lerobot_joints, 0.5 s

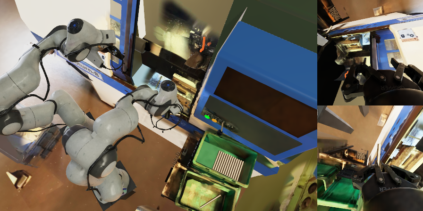R joints -10 -9 25 -138 3 132 54, 467 -90 219, 3 -2 -100, 68 74 0, 11. L joints 5 -52 3 -143 4 117 -7, 380 273 477, 43 7 -90, -21 98 -2, 88. Camera 135 -458 1417, 24 34 -91, 82 -58 0
{"right_j1.pos": -10.2, "right_j2.pos": -8.7, "right_j3.pos": 25.1, "right_j4.pos": -137.9, "right_j5.pos": 2.6, "right_j6.pos": 131.9, "right_j7.pos": 54.4, "right_grip.pos": 13, "left_j1.pos": 5.2, "left_j2.pos": -51.8, "left_j3.pos": 2.5, "left_j4.pos": -142.8, "left_j5.pos": 3.7, "left_j6.pos": 117.4, "left_j7.pos": -7.4, "left_grip.pos": 100}

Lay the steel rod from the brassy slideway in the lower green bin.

{"right_j1.pos": -10.3, "right_j2.pos": -21.5, "right_j3.pos": 19.3, "right_j4.pos": -145.9, "right_j5.pos": 5.4, "right_j6.pos": 129.5, "right_j7.pos": 43.4, "right_grip.pos": 0, "left_j1.pos": 5.2, "left_j2.pos": -51.8, "left_j3.pos": 2.5, "left_j4.pos": -142.8, "left_j5.pos": 3.7, "left_j6.pos": 117.4, "left_j7.pos": -7.4, "left_grip.pos": 100}
